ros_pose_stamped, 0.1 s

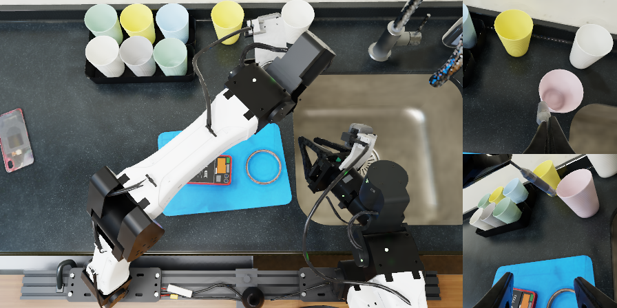R 261 -153 196, 79 50 -37, 22 -78 -58, 44. L 420 -78 230, 72 0 -69, 7 -100 7, 3. Camera 55 -14 887, 26 1 -96, 0 -100 -1
right_pose: {position: {x: 0.2613, y: -0.1526, z: 0.1964}, orientation: {x: -0.826, y: 0.045, z: -0.458, w: 0.325}}
right_gripper: {position: 0.0445}
left_pose: {position: {x: 0.4198, y: -0.0779, z: 0.2300}, orientation: {x: 0.918, y: 0.045, z: 0.393, w: 0.019}}
left_gripper: {position: 0.0030}

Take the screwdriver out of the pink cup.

right_pose: {position: {x: 0.2645, y: -0.1356, z: 0.2066}, orientation: {x: -0.833, y: 0.069, z: -0.399, w: 0.376}}
right_gripper: {position: 0.0440}
left_pose: {position: {x: 0.3881, y: -0.0455, z: 0.2386}, orientation: {x: 0.919, y: 0.077, z: 0.381, w: 0.070}}
left_gripper: {position: 0.0000}
